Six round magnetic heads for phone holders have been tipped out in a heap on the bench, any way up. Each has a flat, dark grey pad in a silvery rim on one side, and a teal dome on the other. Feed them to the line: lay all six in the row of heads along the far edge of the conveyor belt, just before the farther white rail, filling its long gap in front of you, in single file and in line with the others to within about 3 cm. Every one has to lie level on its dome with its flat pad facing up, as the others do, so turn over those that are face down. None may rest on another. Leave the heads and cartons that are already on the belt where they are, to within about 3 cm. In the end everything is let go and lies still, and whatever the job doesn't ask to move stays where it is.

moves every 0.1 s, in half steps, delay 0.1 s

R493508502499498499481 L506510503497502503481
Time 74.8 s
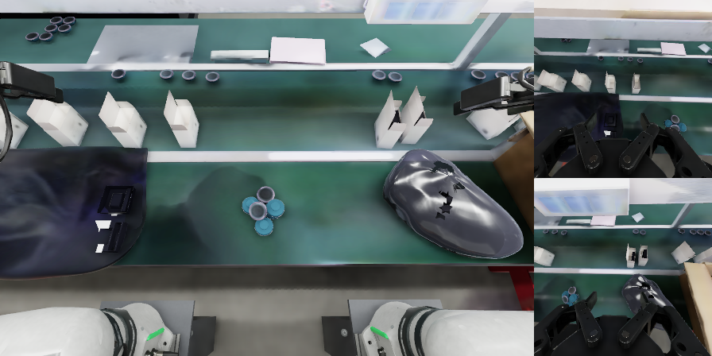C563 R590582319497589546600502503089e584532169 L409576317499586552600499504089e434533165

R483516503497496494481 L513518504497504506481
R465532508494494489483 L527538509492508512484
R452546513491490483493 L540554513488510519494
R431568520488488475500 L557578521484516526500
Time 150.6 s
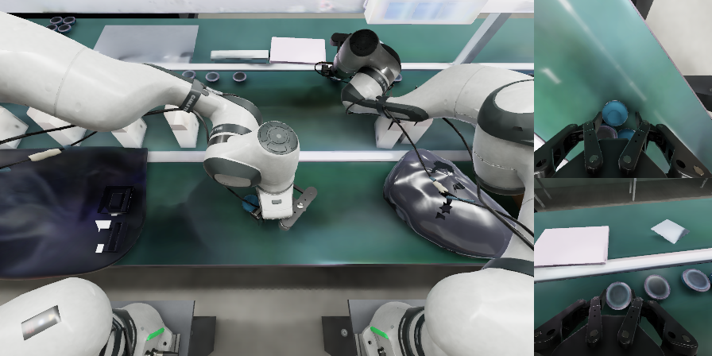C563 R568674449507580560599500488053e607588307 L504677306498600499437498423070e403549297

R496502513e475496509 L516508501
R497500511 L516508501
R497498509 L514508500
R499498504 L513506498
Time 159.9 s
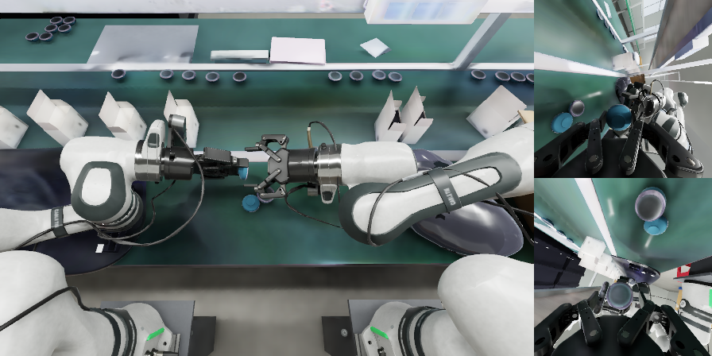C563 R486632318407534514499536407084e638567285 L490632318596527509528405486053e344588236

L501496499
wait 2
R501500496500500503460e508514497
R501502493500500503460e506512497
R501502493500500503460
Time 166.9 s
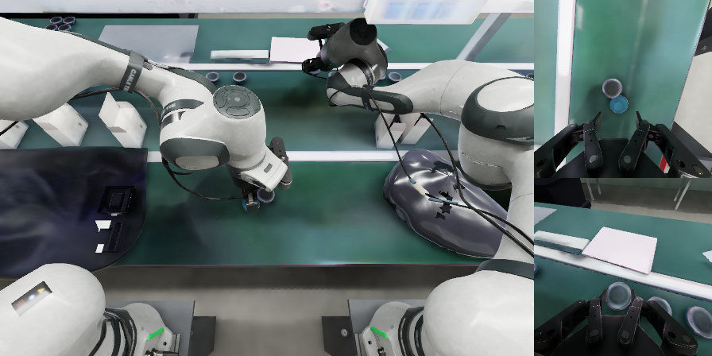C563 R545667450483579559596500527053e601588309 L490661312500600500519500402069e394531279

R507500496
R503500494
R500500494
R497500494
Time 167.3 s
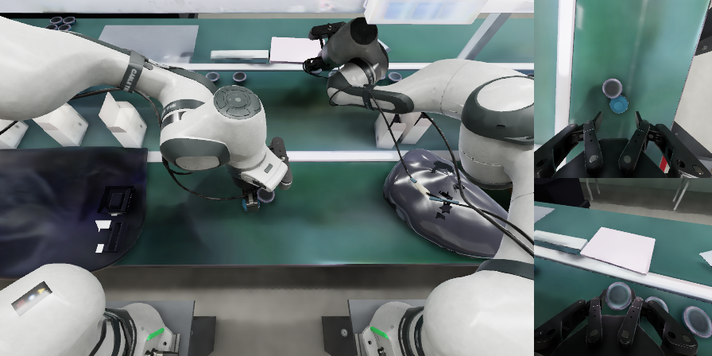C563 R546667450484579560596499527053e601588309 L490661312500600500519500402069e394531279

R497500494
R497500494
R498500496
R500500494
R501500496
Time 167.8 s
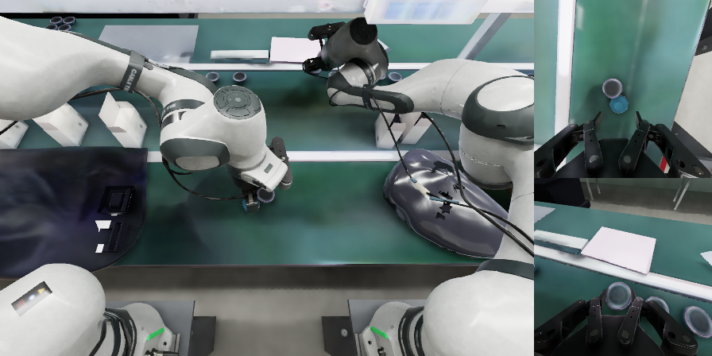C563 R545667450484579559596499527053e601588309 L490661312500600500519500402069e394531279

hold
hold
hold
hold
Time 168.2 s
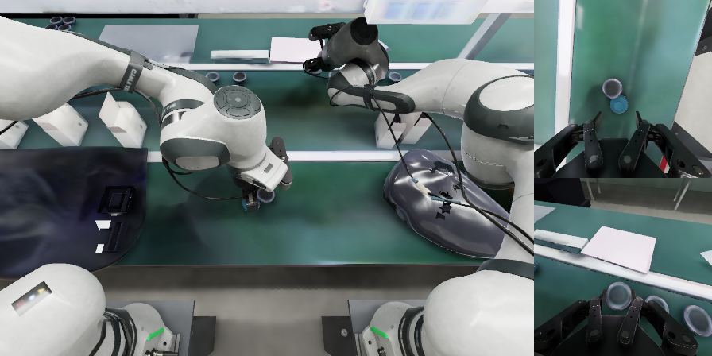C563 R546667450484579559596499527053e602587308 L490661312500600500519500402069e394531279

hold
hold
hold
R500506503 L500508500499494501500
R500512503 L500516500499488501500
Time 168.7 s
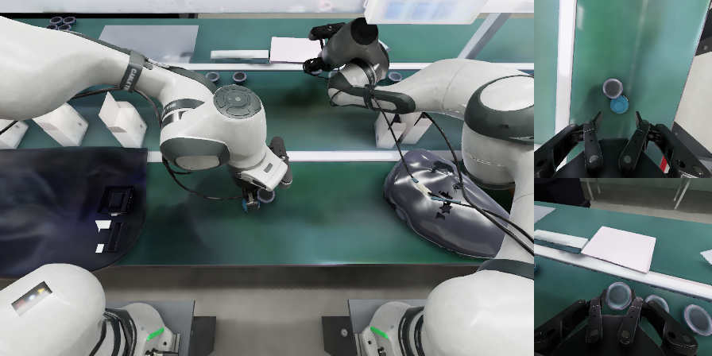C563 R546667449484579559596500527053e602587308 L490661312500600500519500402069e395531279

R500522503 L500534500499480501500
R500530503 L504548501499472501500
R497536503 L504558501499474501500
R493540504 L506560503499478501500
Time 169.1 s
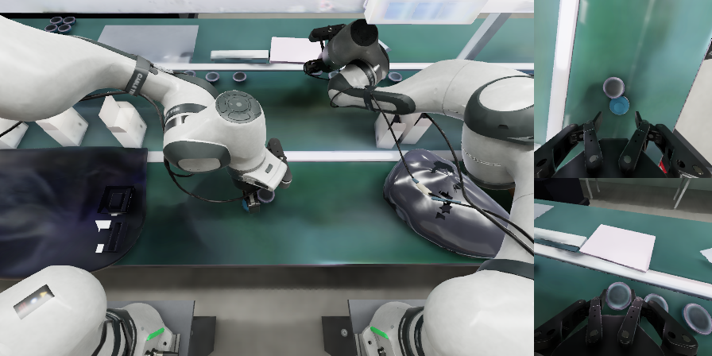C563 R547669449484579559596499527053e602587308 L489665312499600499529500404069e397532281

R490536507e475522506 L507556501500486500500
R490532510e472520506 L507552498499492499500
R492524514 L510544495
R492512517 L511538491
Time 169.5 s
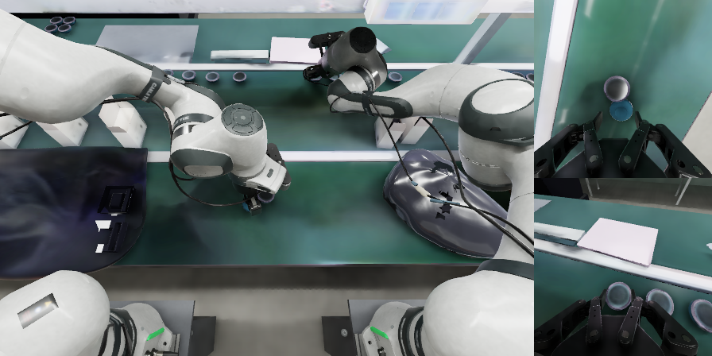C563 R547674447484580558596500527053e601589309 L488673313497600500535501406069e401534285

R492504520 L512530490
R491500519 L514524488
R492500517 L515518487
R492502517 L515514487
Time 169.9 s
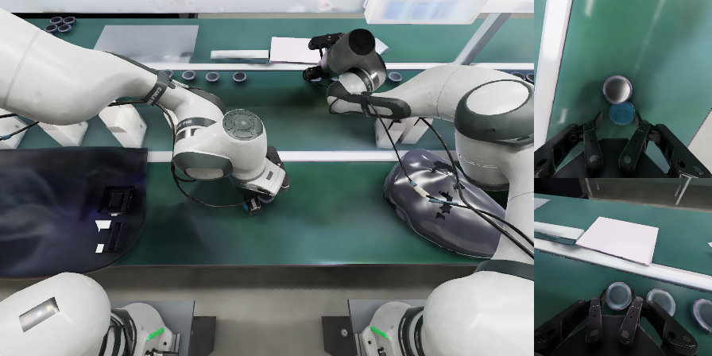C563 R547675448484580558596500527053e600589309 L488676314497600500536501407069e402536287

R493502516 L514512488
R493504513 L512512487
R493506510 L512510487
R494506506 L511510488
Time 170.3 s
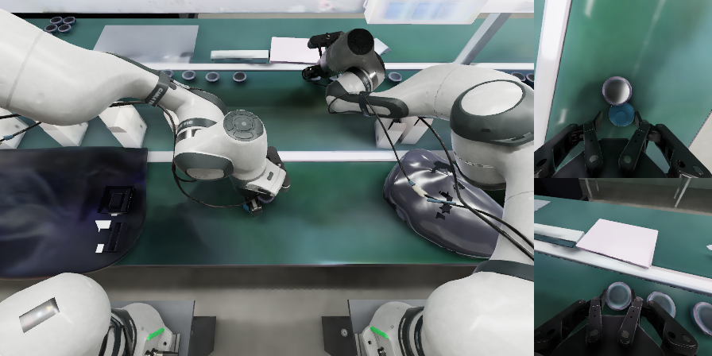C563 R546674449484579559596499527053e599590309 L489677314498600500536501407069e402537288

R499508501 L508508491
R501506501 L504504496
hold
hold
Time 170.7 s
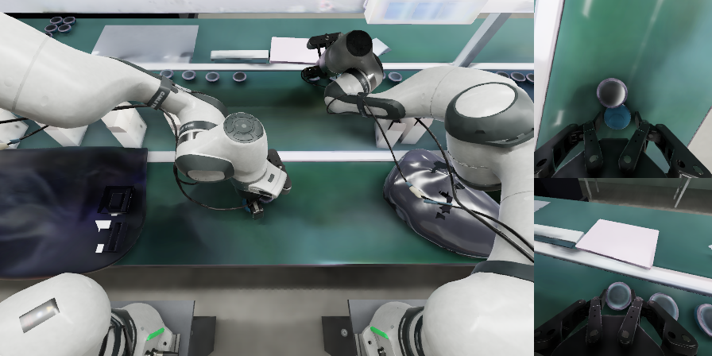C563 R546675450484579559596500526053e598591309 L490678312499600498536499407069e401539289

L497498503
R497498497 L497498503
R497498497 L496498502
R497498497
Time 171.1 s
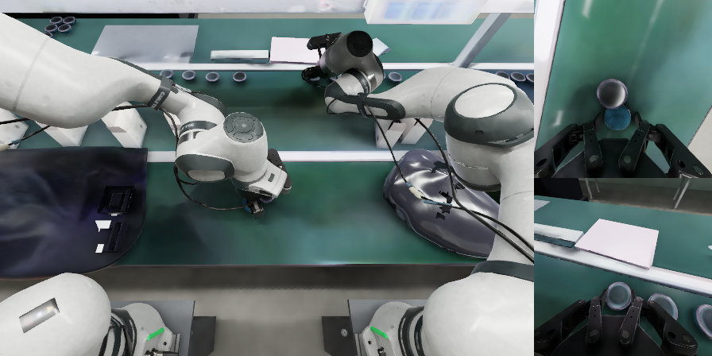C563 R546675450484579560596499527053e598591309 L490678312500600498536498407069e401539289

R497498497
R497498497
hold
hold
hold
R501502496
R501502496
R501502496
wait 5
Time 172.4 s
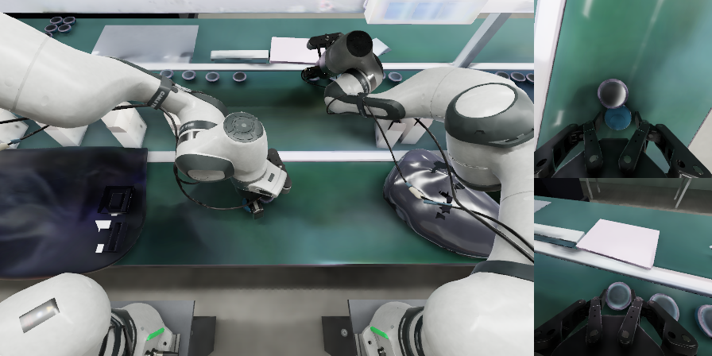C563 R545675450483579559596500527053e598591309 L490678313499600499536499407069e401539289

hold
hold
R500498500500500500517 L501500496500500500460
R500498500500500500517 L500498497500500500460
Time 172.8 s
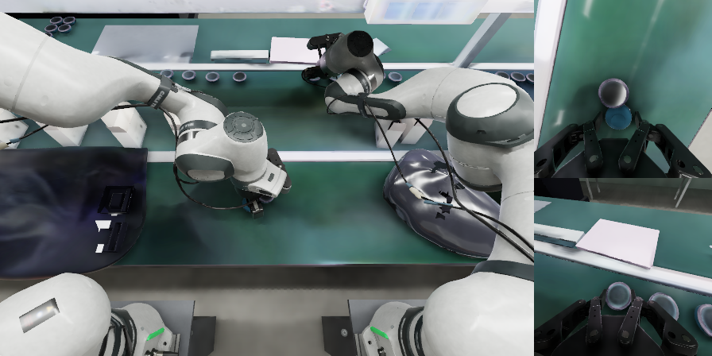C563 R546675450483579559596500527053e598591309 L490678313499600499536499407068e401539289

R500498500500500500517 L500498497500500500460
R501500501500500500511 L501498499500500500460
L501498499500500500460
L501498499500500500460
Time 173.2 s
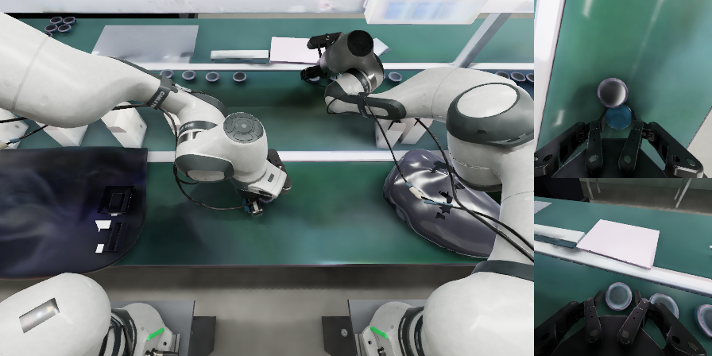C563 R545675450483579559596500527070e598591309 L490678312499600499536499407053e401538289

L500498500500500500460
hold
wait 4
R500490500500494500514 L496490499
R500478500500488500514 L491480495
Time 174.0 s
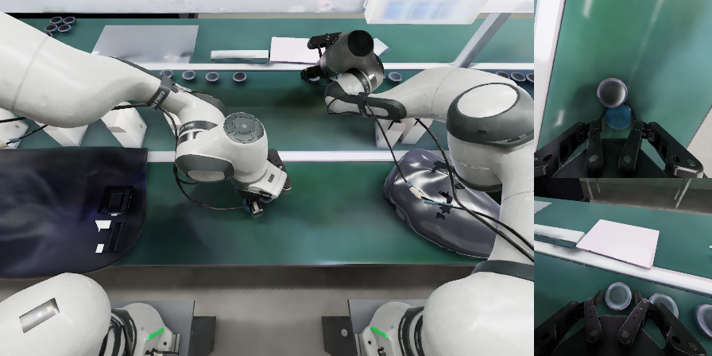C563 R546675450483579559596500528071e599591309 L490678312499600499536499407053e401538288

R495460490500478500512 L483458489
R492448479499470501500 L473440485499498499490
R477460440494466506500 L468432484494494492490
R465474403490462507500 L467432485491490486490
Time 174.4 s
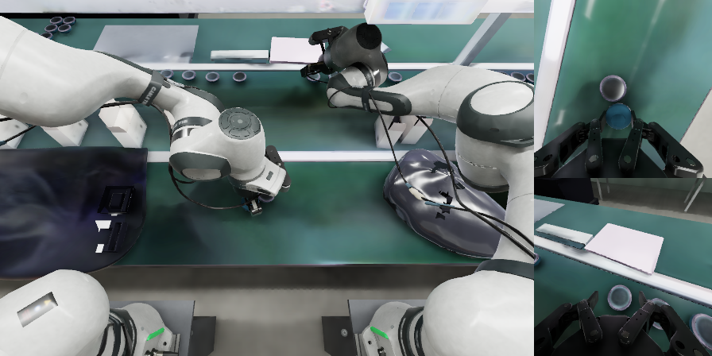C563 R545669449476578557593501538085e603590308 L489672311500600500537500407053e397535285

R451486357488460510500e601440461 L474446492485482478490
R443492327483456512500e608438453 L486456498481476468490
R448490308482464510500 L500462500479472458490
R457484299482472510500 L511460503477470451490
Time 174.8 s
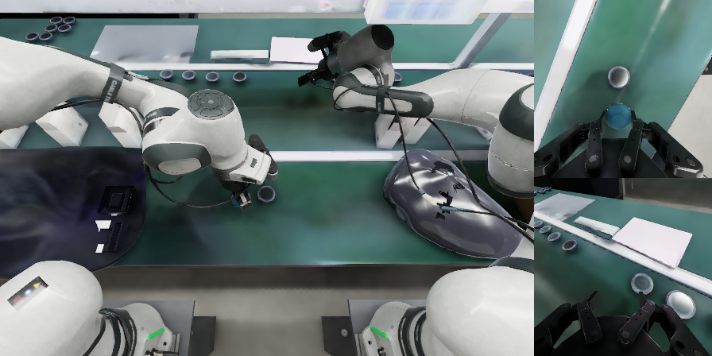C563 R537668432460580546583510555085e614585304 L483664311507600495547493412053e388532275

R473484293480488509500 L521458504476468447490
R486482291480502506500 L528454505476466444490
R500482293476520505500 L531452508477466443490
R512482296473532502500 L533448509477466443490
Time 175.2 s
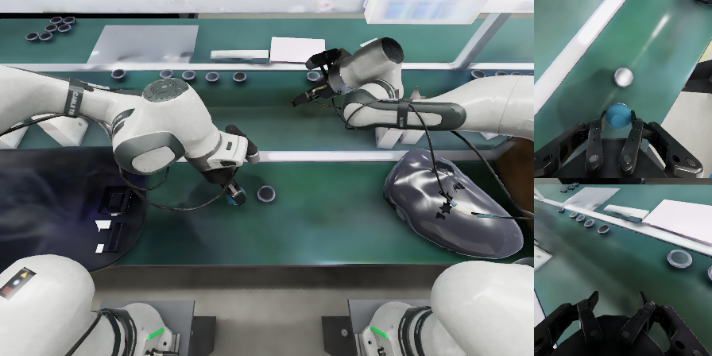C563 R530667405451580534577522560085e627577296 L481660311526596489559475423053e376537269

R515482310468540505500 L531446510477466443490
R515478324463546507500 L531444513479466441490
R504470347457550517500 L530444515479466441490
R492464366451552525500e527434443 L529444516479466441490
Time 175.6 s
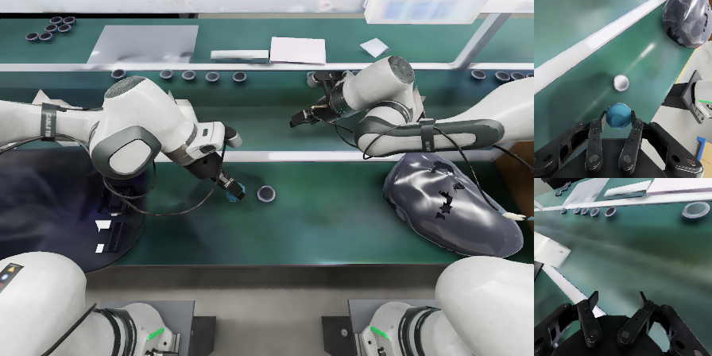C563 R527665377451583527584537541085e634564287 L481655312547587486564455438053e363546261

R476456383444556535500 L526442519479466441490
R462448398440560545500 L526440522481466441490
R452446408436562550500 L525438523481464441490
R447444414435562554500 L523438525481464441490
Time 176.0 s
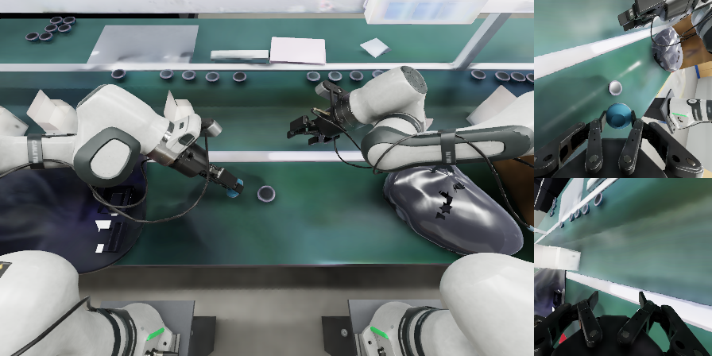C563 R523660359443580516582557505085e639559280 L482650313566574487563436455053e354557252

R441442417434560556500 L522436526481464441490
R437440418431560558500 L519434529483464442490
R436438420428560556500 L518432531483464442490
R437436421425558556500 L516432529482464444490
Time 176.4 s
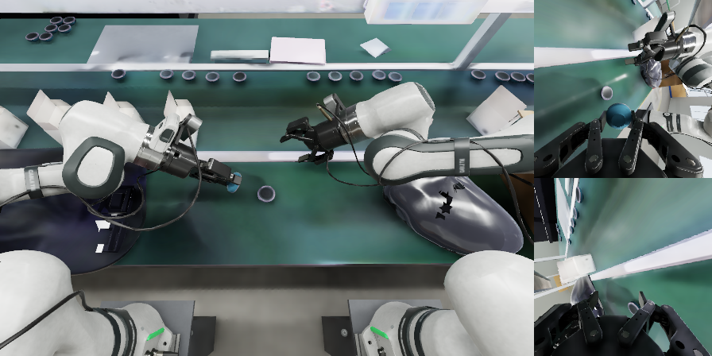C563 R515654344427568508561570462085e645564275 L482644314581557492554420474053e347569243

R439436422424556554500 L514436529484466447490
R441440425424554552500 L512440528486468451490
R447446431426552549500 L512448525492474459490
R452452435429548546500 L511456524495480468490
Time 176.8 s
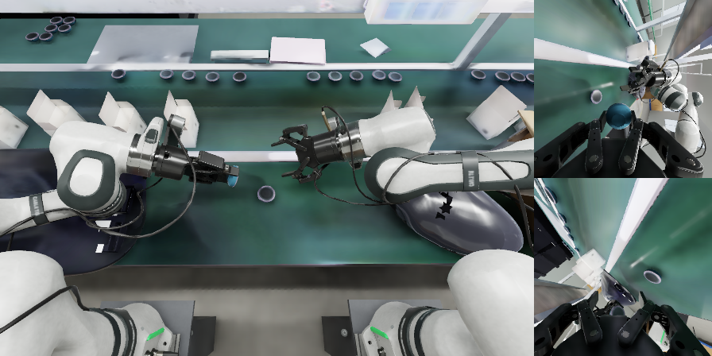C563 R505646331414551506530559425085e649571272 L482638316591541501541409490053e345580234

R448456448440542537500 L512464522501486476490e498538487
R445458459450536532500 L510472521502492483490e499522499
R436462475465526522500 L508480518504494487490
R426470485475518515500 L506484517504496490490
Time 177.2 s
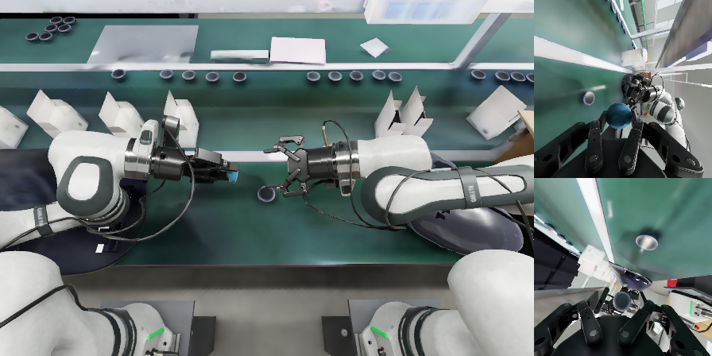C563 R497639321407536509506539408085e649577273 L483635317594533505533406495053e344584231

R424476496483512506500 L506486517505496491490
R427482505490510502500 L506486517505496491490
R439484511493508499500 L506488514504496493490
R452486518496506496500 L506490511503498494490e500500508
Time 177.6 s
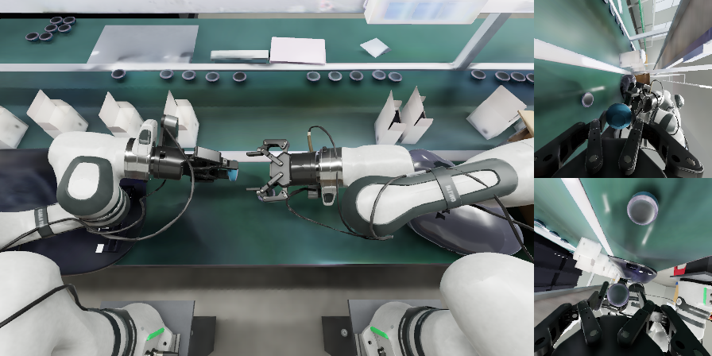C563 R485635317406531510500533405085e642576283 L483634318595531506532405495053e344585231

R471490522497506494500 L506494506e502494510
R484492526497508494500 L506498503
R494496524496508496500 L503502500
R499498524497508497500
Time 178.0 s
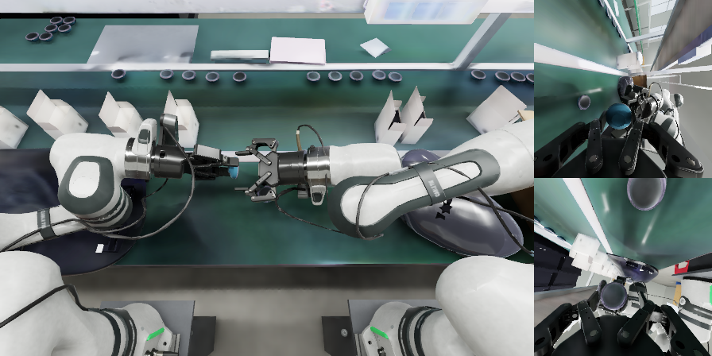C563 R480634317406532510501532405085e635574289 L484633319596529507529404494053e344585231

R501498523497506497500
R501496523497506497500 L497504500
R501498523497506497500 L496504502
R501496520497506497500 L496504502
